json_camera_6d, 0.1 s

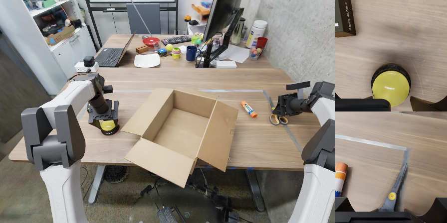R 567 2 797, -13 -12 98, 98 -18 11, 50. L -276 69 727, -3 49 87, 99 -11 9, 73. Camera 616, -1 -68 -73
{"right": {"position": [0.567, 0.002, 0.797], "rotation": [-0.167, -0.976, -0.137, 0.977, -0.183, 0.111], "gripper": 0.050}, "left": {"position": [-0.276, 0.069, 0.727], "rotation": [-0.138, -0.863, 0.486, 0.990, -0.107, 0.092], "gripper": 0.073}}

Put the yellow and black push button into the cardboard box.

{"right": {"position": [0.565, 0.014, 0.804], "rotation": [-0.162, -0.981, -0.109, 0.978, -0.174, 0.118], "gripper": 0.050}, "left": {"position": [-0.280, 0.066, 0.734], "rotation": [-0.127, -0.871, 0.475, 0.992, -0.099, 0.085], "gripper": 0.073}}
